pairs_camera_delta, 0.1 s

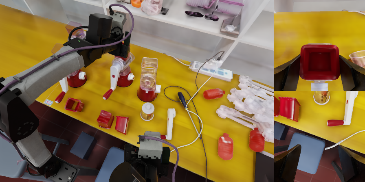R 31 211 497, 6 -40 91, 100 4 -5, 77. L -71 -201 661, 38 -45 81, 90 37 -22, 71. Camera 701, 0 -51 -86

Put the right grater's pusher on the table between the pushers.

R: grip=+1 | L: position x=-2 y=+0 z=-3 rotation rx=-0.8 ry=-0.5 rz=+0.1 grip=-4
